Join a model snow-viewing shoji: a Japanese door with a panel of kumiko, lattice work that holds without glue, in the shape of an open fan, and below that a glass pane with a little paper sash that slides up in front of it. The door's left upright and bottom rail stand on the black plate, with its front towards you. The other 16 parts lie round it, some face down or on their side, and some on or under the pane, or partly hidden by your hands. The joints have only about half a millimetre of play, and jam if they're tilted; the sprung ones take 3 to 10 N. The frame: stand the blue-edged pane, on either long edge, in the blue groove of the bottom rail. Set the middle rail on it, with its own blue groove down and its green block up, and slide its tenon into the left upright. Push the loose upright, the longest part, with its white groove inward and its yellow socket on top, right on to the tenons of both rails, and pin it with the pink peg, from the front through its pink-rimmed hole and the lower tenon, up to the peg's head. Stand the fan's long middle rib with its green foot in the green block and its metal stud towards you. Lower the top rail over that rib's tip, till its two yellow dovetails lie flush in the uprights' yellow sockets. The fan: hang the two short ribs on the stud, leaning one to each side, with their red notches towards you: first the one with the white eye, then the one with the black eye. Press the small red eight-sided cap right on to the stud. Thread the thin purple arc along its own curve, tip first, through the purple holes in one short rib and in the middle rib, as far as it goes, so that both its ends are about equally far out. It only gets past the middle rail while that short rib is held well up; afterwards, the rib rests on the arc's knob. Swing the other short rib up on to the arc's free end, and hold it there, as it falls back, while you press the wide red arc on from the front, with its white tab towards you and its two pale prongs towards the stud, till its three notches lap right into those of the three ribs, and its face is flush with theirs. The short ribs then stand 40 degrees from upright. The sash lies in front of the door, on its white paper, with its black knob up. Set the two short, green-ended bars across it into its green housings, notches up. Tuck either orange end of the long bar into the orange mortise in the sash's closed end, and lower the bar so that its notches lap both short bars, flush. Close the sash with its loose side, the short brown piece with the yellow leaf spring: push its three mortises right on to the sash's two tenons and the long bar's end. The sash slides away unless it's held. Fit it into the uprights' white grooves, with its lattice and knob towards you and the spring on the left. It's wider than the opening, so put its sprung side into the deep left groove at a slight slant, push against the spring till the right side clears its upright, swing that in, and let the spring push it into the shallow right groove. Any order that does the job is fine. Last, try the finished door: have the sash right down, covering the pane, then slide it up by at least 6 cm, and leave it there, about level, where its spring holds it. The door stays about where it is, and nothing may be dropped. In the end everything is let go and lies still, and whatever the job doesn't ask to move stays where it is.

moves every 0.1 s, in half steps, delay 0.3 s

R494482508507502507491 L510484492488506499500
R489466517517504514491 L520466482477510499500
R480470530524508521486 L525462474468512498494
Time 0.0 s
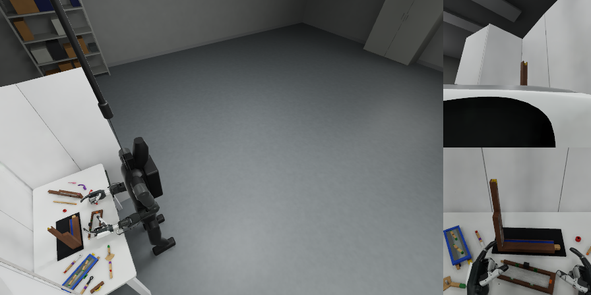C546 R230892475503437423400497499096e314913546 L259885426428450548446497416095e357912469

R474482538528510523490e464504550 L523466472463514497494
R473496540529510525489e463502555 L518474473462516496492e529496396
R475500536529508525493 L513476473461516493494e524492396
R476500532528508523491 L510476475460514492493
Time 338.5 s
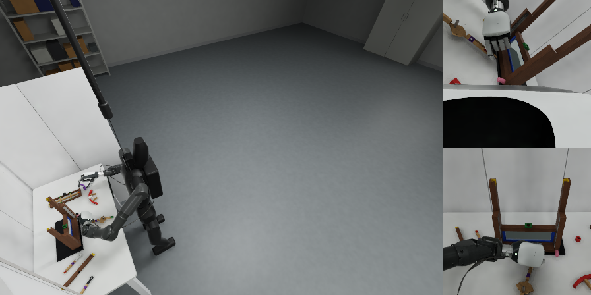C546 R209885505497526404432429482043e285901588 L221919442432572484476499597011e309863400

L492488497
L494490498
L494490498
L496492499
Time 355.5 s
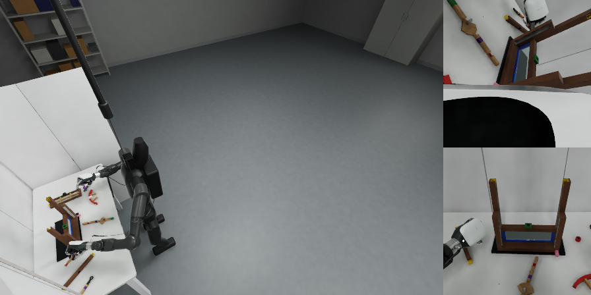C546 R213879493505544410460418458045e272897588 L242900373456555430411482542011e350871388

R504492491514490519500 L549438516512494511493e554494498
R503494492514490519496 L549440521513494509493e551496503
R504494493513490521500 L550448529517496504493
R504494493513490521500 L549454531515498503493
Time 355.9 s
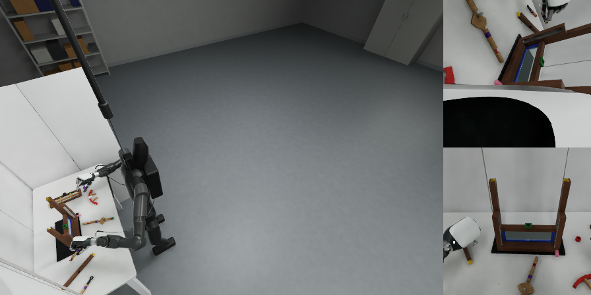C546 R214878491504552415473418449045e268894590 L251890378454560434411473537011e360869387

R504492493511490519500 L546452531513498502493
R502492494513490521500e460460516 L547452534516496501493
R502492494511490519500e457454517 L543448536516498501493e531496504
R502492494513488521500 L541452540517498500493e525500505
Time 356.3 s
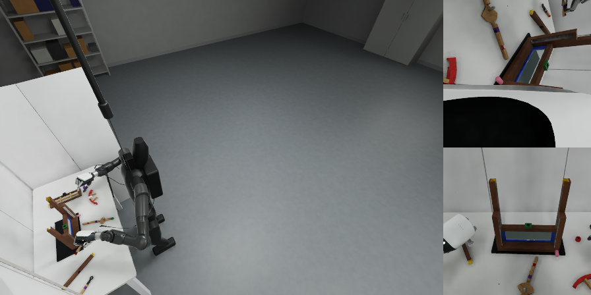C546 R216878490503560420487421441045e263890592 L259883385455568442411468532011e368868387

R503490492513488521500 L542462548519500496493
R503488492511490519500 L540470548519500496493
R503488492512488522500 L534468547518502495493
R504488491512488525500e457448510 L529470553520504492493e491502499
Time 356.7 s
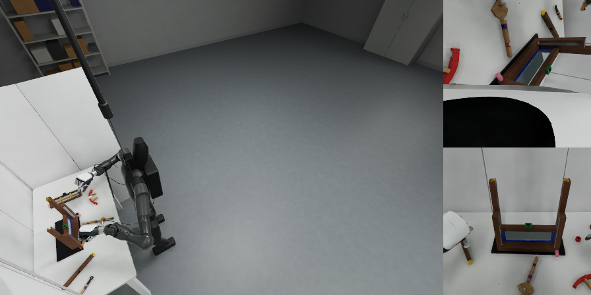C546 R216876488500566425502425434045e257883594 L267876395457577453410466527011e372867387

R502488494508490520500e459446511 L521474541514504493493e484512502
R503486492512488522500 L503474543518504495493
R505486489513486528500 L493482550526506491493
R507480486513484531495 L461476546528506495493
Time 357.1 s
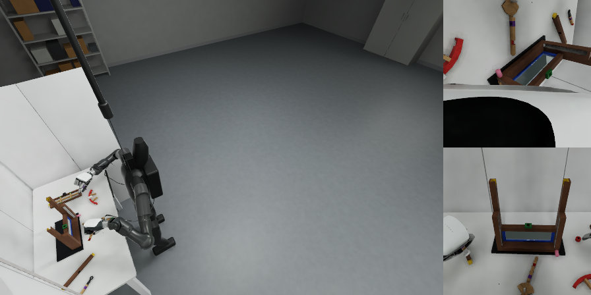C546 R218874487497570429517430430045e251877594 L274873405462586466408469524011e372866387

R507478486513482531495e457440495 L437474537528506497493e402530506
R504484491508490520500e464442500 L449478519519502501493e424534512
R500488493506492516500 L443476520517504504493
R505490489507490519500 L434482526519506503493
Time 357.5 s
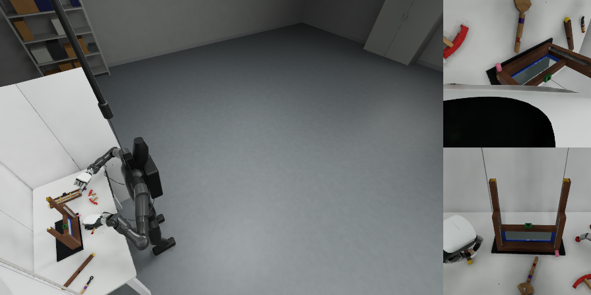C546 R220872485490575434537441428042e245870594 L271874415470594485406474523011e363868387

R508488488507488522500 L426482525519506503493
R508484488507488522500e471452493 L425484529521508502493
R509484487507488522500e470446492 L423482532521510502493
R506486487509488523500 L424482531518510502493
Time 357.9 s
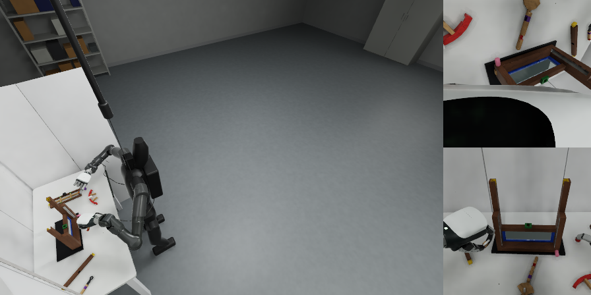C546 R220870483485576437548450428042e240862593 L260872419470595498407472523011e350873389

R510486485507488522500 L426482535518510502493e423512528
R511486483507488522500 L429484541518510502493e426512532
R511486483507488522500e476456486 L434486545521510502493
R512486482507488522494e475450483 L441486552520512499493
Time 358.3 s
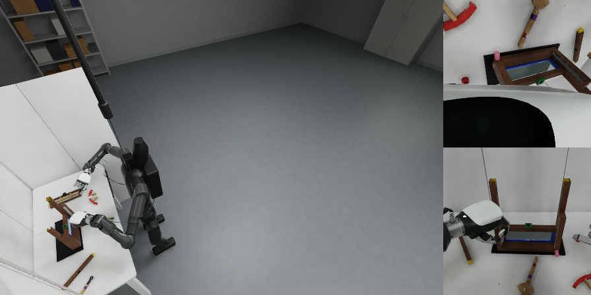C546 R222868480479577439559461430042e235856591 L248872425472595512408470526011e337875392

R514486483508486524494 L448486559521514497493
R513486485505488521500 L458484556517514500493
R516486480506486523500 L480478554516516498493
R521488473507484529500e475458469 L501472556515516496493
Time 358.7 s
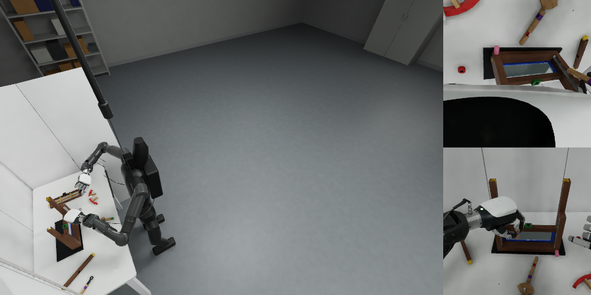C546 R224866477473576441569474433036e231850588 L238872435476593527410468529011e327876397

R525488466508482532500e471450464 L502478533508510498493
R525486466508482532500 L496486509
R528486466508480532500 L495490497
R529490464508480532500 L494492494
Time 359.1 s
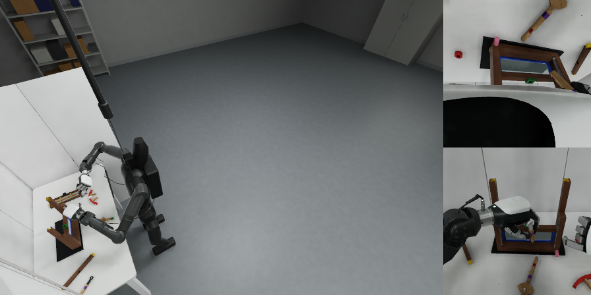C546 R228865473465574442579490440036e228845583 L236869446481590538413467536011e321876400

R530494462505482532500e476458453 L494492494
R531496461503482531500e479452449 L496492495
R532502459504482529500 L498494496
R530504460504484527500 L498496496
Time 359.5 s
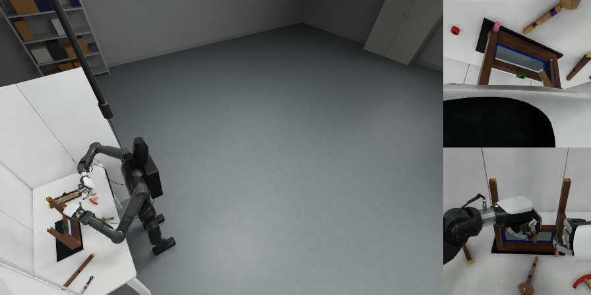C546 R232864466457568441586510450036e223839575 L236869446481590538413467536011e320876401

R524504468503486521500
R515508474501490513500e491468463
R506510477500494507500e492466468
R501512481503496507500
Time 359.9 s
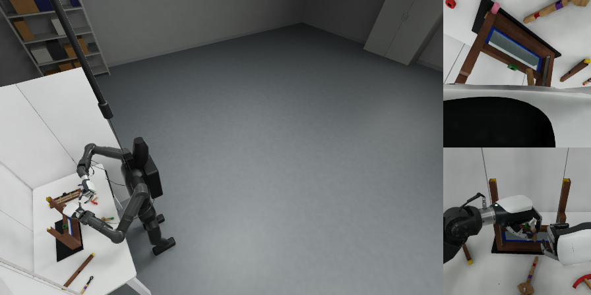C546 R238865459452561437587527459036e220834566 L236868446481590538413466536011e320876400

R498508484503498507500
R498506484501498506500
R498508484498498506500
R498508484499498504500e497480479
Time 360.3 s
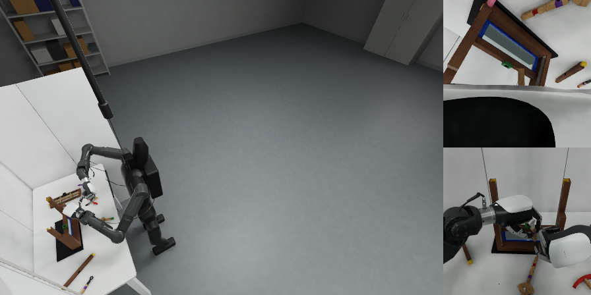C546 R239867456452560436588530463036e219831561 L236868446481590538413466535011e320876400

R501508488501498503500e499476480
R497504493
R497500498
hold
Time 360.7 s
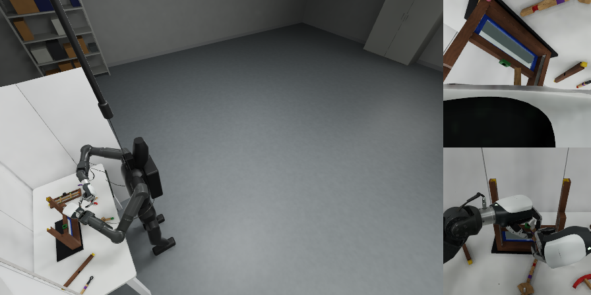C546 R239869453452559435588532464036e219830558 L236868446481590538413466535011e320876400

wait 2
R489510488
R482518480
R482522480
R487520484
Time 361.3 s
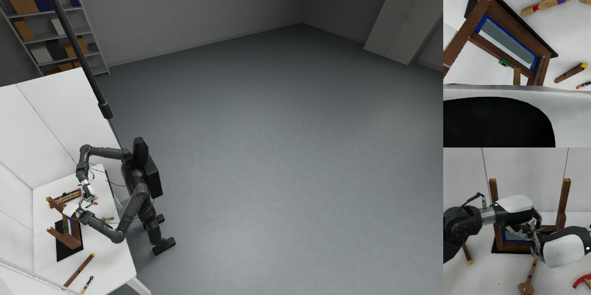C546 R238869452451559435587533464036e219829556 L236868446481590538413466535011e320876400

R489518488
R491516489e500498483
R492514490e498496484
R494514491
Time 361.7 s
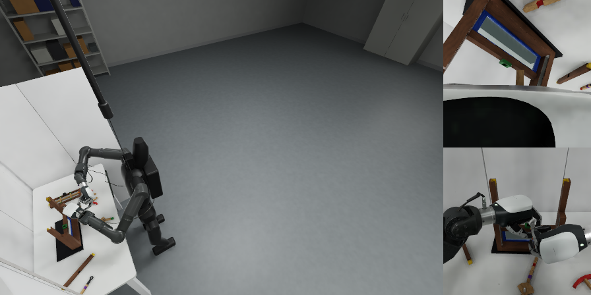C546 R235872449451558435587533464036e218830553 L236868446481590538413466535011e320876400

R497506491
R497506491503498499487
R498504489503500499487
R498502492500500500495
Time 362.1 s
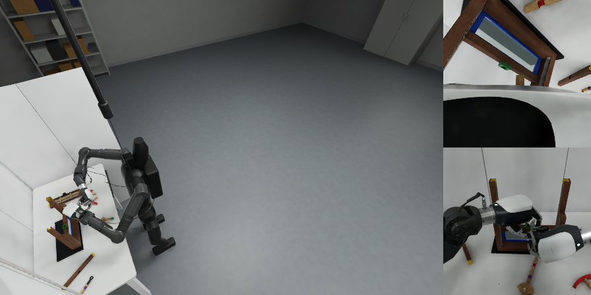C546 R234874447451559436587533464036e218830551 L236868446481590538413466535011e320876400

R501500496
hold
hold
R498502499500500500479
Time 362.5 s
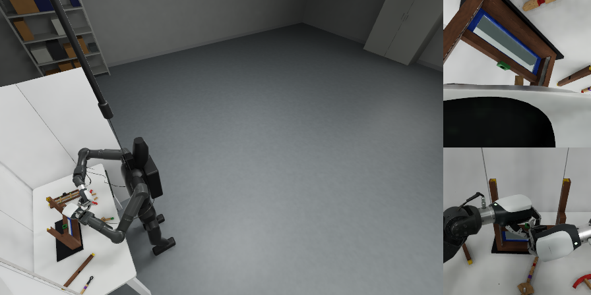C546 R233875446451559436587533464023e218831549 L236868445480590538412466534011e320876400

R498502499500500500479
R498500499500502500492
R498500499500502500492
R498500499500500500492
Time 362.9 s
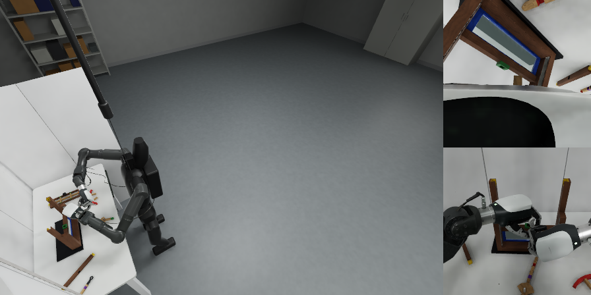C546 R234874446452559435588533465011e218831549 L236868445480590538412466535011e320876400

hold
hold
hold
hold
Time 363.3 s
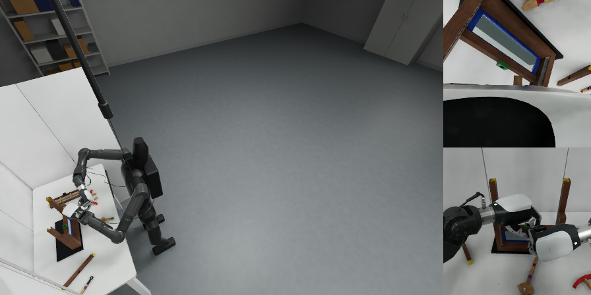C546 R234875446452559435588533465011e218831549 L236868445480590538412466535011e320876400

L500500500500500500514
L500500500500500500505
hold
hold
hold
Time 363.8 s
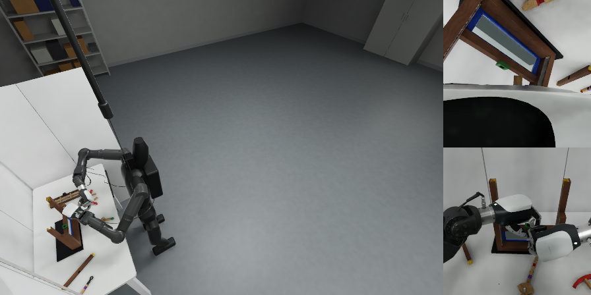C546 R234875446452559435588533465011e218831549 L236868445480590538412466535011e320876400

hold
L501498498500500500518
L502496497500498500518
L501496496498498499511
R504500501 L499500494498498499505
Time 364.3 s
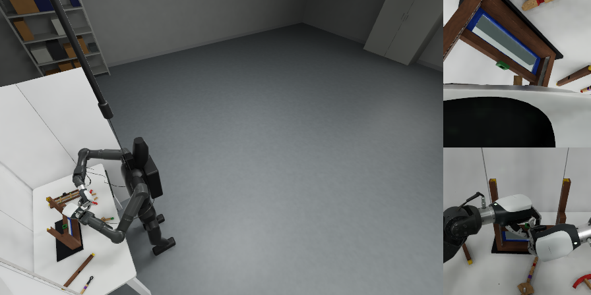C546 R233875445451559435587533465011e218831549 L236868445480590539413466535015e320876400

R504500501 L499488490
L503478485
L507456476
L508440467
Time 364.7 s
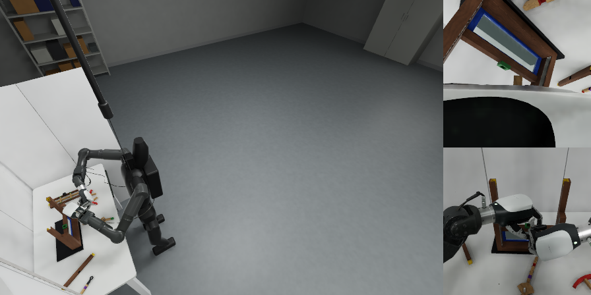C546 R233875445451559436587533464011e218831549 L236867446481590538413467536023e319874400

L503456473
L498480482
L498498492
L499502494
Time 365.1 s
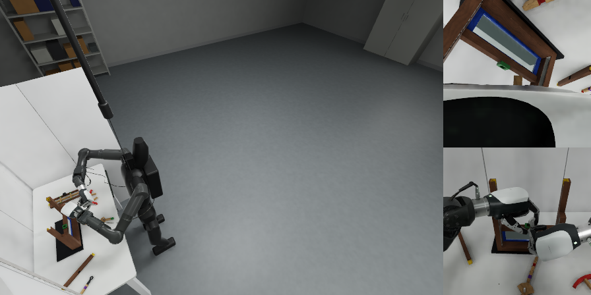C546 R233875445451559435587533465011e218831549 L238858442480590538413466535023e319871397

L499504494
L499504494
L499502494
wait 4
R504496491496506492492 L503490485508494506507
R506490480491512484492 L505478472518490510507
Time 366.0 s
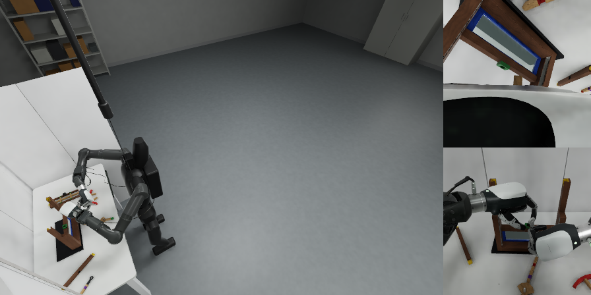C546 R233875445451559435587533465011e218831549 L238858441480590538413466535023e319870396

R513490477490514476492 L506490463524484514510
R518494481489514471492 L507510461527482518509
R518500488491514467492 L511530459528480516509
R518504495492512466492 L514542458527478513507
R514504500495512465492 L519544457524476514508
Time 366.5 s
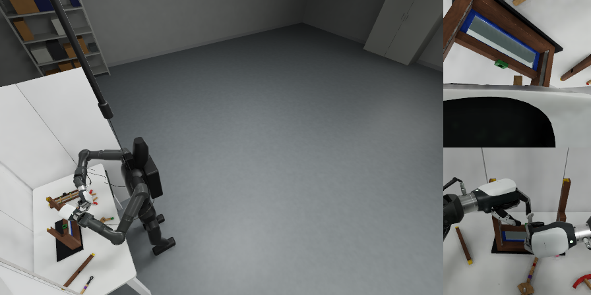C546 R234873442454562436587518454011e218835549 L238854435468582547414454521030e325875398

R511506505496514466492 L524544458524476514507
R512506508496514466492 L530546455523476513508
R512508511497512464492 L535548451520474513507
R510510514498512467492 L542550451518472512508
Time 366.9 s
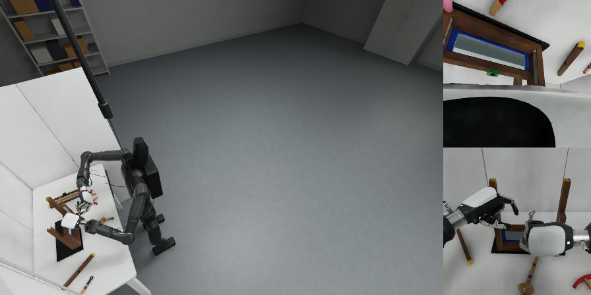C546 R237873442463569438584496446011e219842550 L241860425451569553418443499036e337887403

R504508515497514469492 L546550454517472511507
R504506512498508477492e508536520 L535538473513482506506
R503506514499508480492e510536521 L537536474511482505505
R502508516500512476492 L545532465509478508505
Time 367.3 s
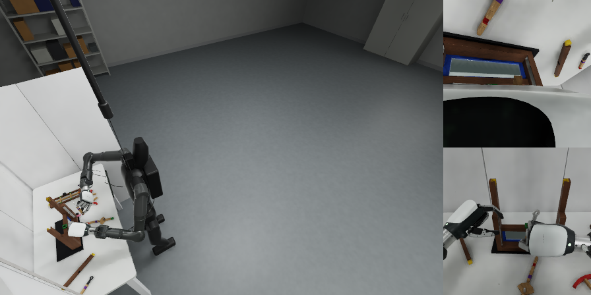C546 R239875444474575439576477439011e220848553 L247867414435558549426437477041e348897411

R504508515501510477492 L544530467507480507500
R504508515500508478492 L547536469507480504500
R502506516500510478492 L551532467507476507500
R499508516502510479492 L553530468506478509500
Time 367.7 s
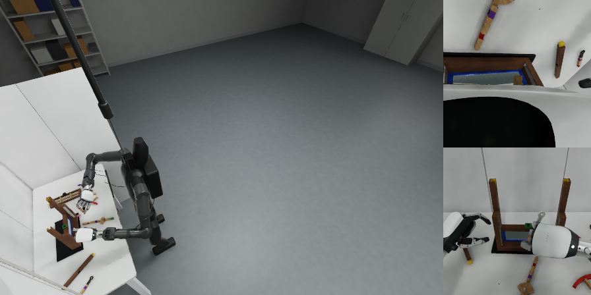C546 R240876446482579441568467435011e221853556 L254873407426553543433436463043e358902419

R500510517502510479492e516538523 L557532473504478505500
R499508519501512477492e519542525 L562532469502476504500
R502512518502512475492 L565530469504476505500
R501514520505514475492 L565530471504478505500
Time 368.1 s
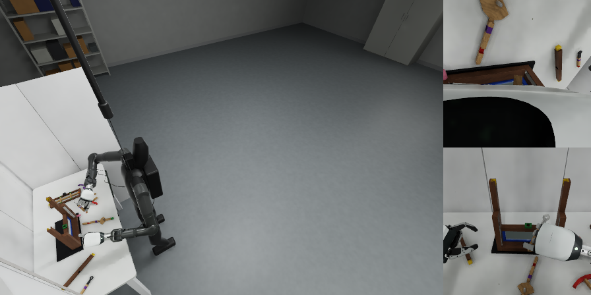C546 R240877449489581442559459431011e223857560 L264877400418548532442434452043e367906427

R499514523505516472492 L568526474502478504500
R499510516502512482492e520534521 L549518485502484501500
R499514516505512482492e524540518 L524510497500492500500
R499518519506516473492 L505502503
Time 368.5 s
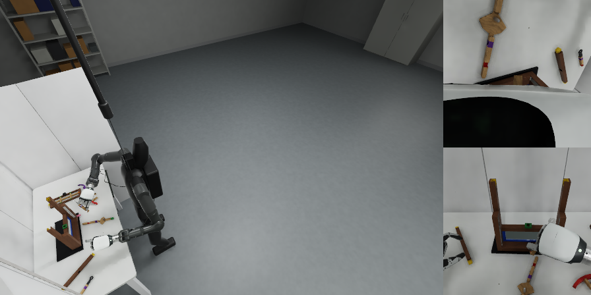C546 R241880452499584446544451424011e226863564 L276882393413545519453433443043e375907435

R500522522508518470492 L501496503
R497526522510518471492 L501496503
R495526521510520471492e530546513 L501496503
R492528519512520472492e535554509 L501496503
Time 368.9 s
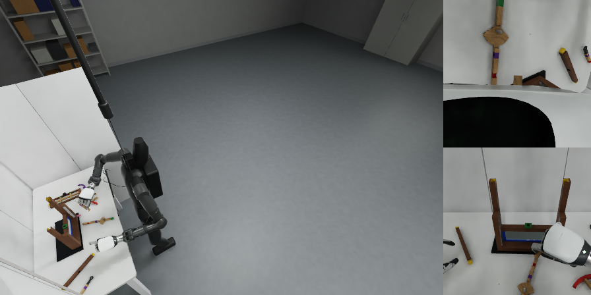C546 R240884456507586450528450418011e230869567 L279884392412545516455433441043e378907439

R494528516511520469492 L501496503
R494528516510520471492 L499498502
R493530514512520472492e529542496 L499498502
R492532512512518472492e533548491
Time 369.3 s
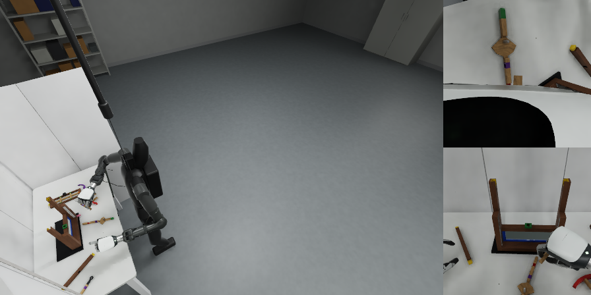C546 R239889460518588456506455411011e234876569 L279883392412545516455433441043e378907439

R496532507511518469492
R497532505511518469492
R497532505511516469492e529542481
R499532502508514470492e536548479
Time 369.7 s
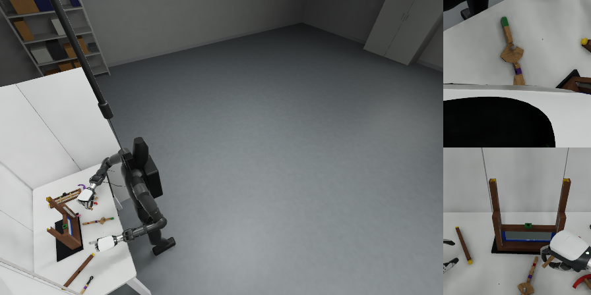C546 R237895462529587461487464408011e239882567 L279883392412545516456433441043e378907439

R503532499508516467492
R503534499509516465492
R505532496508514467492e535540470
R507532493506512466492e542546466
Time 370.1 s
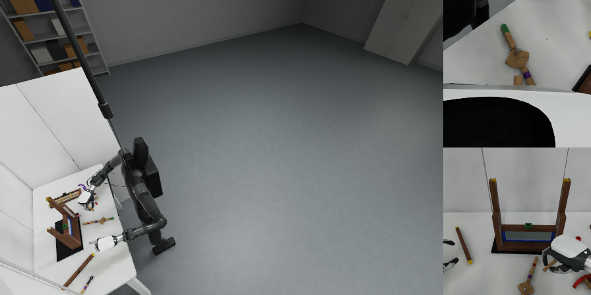C546 R237902463544583465471476407011e244889564 L279883392412545516456433441043e378907439

R512530489505512465492
R512528489504510469492
R508522491503508478492e533530472
R506518494502506482492e539532471
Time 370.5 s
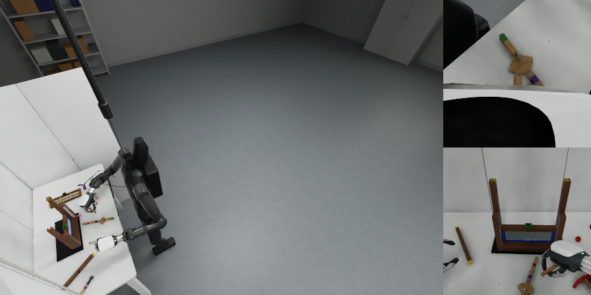C546 R239908462559573465459489409011e249895559 L279883392412545516456433441043e378907439

R507516493500504486492
R504514493499504490492
R503514495501504491492
R505514496501502491492e537524474
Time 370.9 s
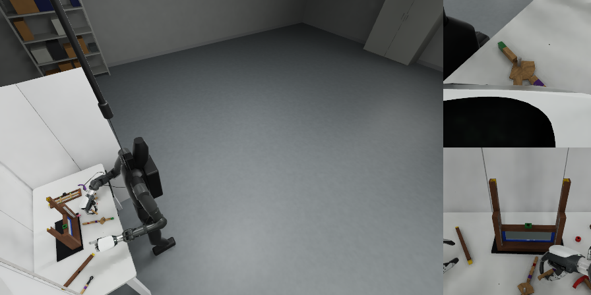C546 R241912461567565464455496411011e254900554 L279883392412545516456433441043e378907439

R505514496501502488492e543528469
R504510493498504492492
R499506497
hold
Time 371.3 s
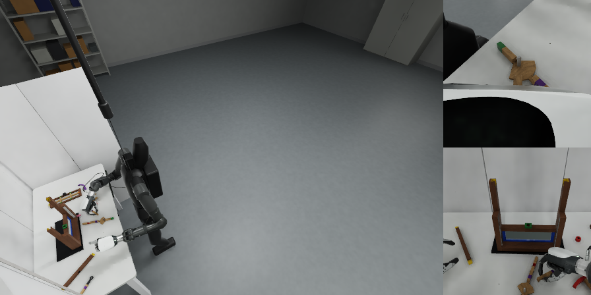C546 R242914460570562464454500411011e258902552 L279883392412545516456433441043e378907439

hold
hold
R498484499
R498468499499498502492
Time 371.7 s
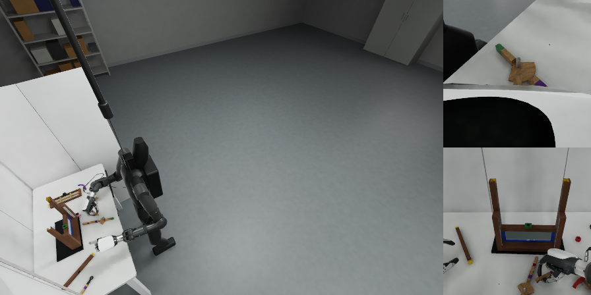C546 R242915460570561463453500412011e260904550 L279883392412545516456433441043e378907439

R486458503498496513492
R472454505499494523492e480488491
R469466510499492531493e486492500
R473474508496490534493
R482484509496488534493
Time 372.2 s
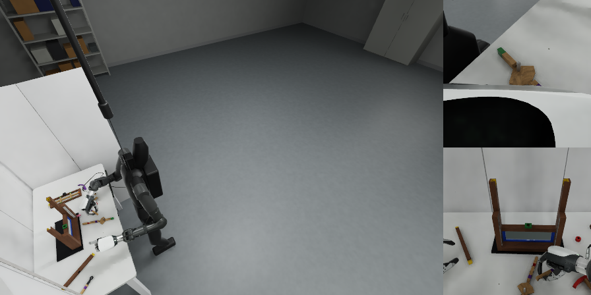C546 R240910461567566465455498411011e258903549 L279883392412545516456433441043e378907439

R485490512498488535493
R495496511498486535493
R501500510496484534493
R509506508496482531493
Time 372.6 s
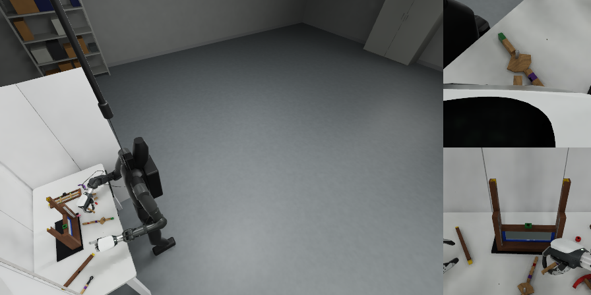C546 R235905463552579467463486408011e256901552 L279883392412545516456433441043e378907439

R514508507494482530493
R523510506494480527493
R528512505494478527493
R532514502492478526493
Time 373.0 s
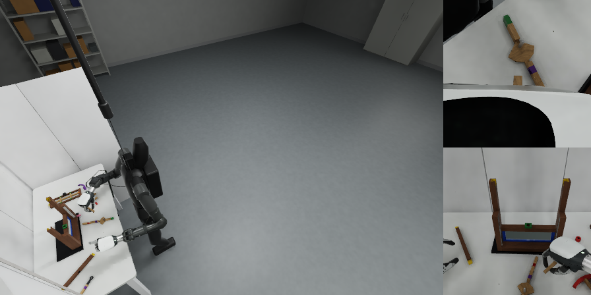C546 R236905463536588469478475406011e256901557 L279883392412545516456433441043e378907439

R538514501490476525493
R540514498489476524493e495486540
R538512497487476523493e485480540
R536510497489478524493 L477502509507510500500
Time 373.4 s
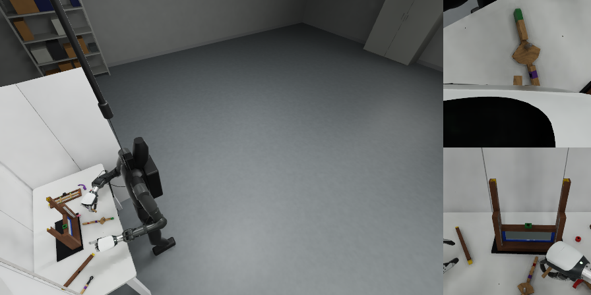C546 R241906463523591467499466406011e258901563 L279883392412545516456433441043e378907439

R533508498489478524493 L454502518513518499500
R529506496489480519493e481480521 L438484524515520503500
R522504496490484518493e471474519 L435462521513518506500
R514502497493488517493 L439456519512516508500
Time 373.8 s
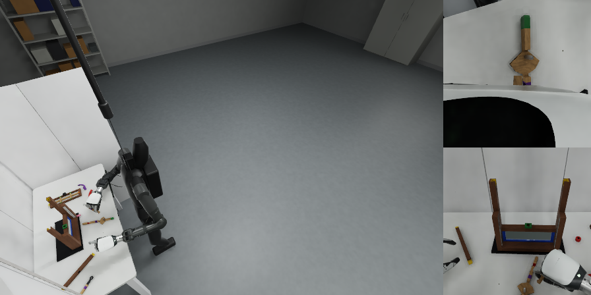C546 R248907461513591460520458411011e257899568 L275884395413544522452436440043e375907437

R510496492490488518493 L441452523512518508500
R508494491490486518493e471476504 L442448526513518506500
R508494491490488518493e464472503 L444446525510518507500
R503492492493488522493 L447446532511520505496
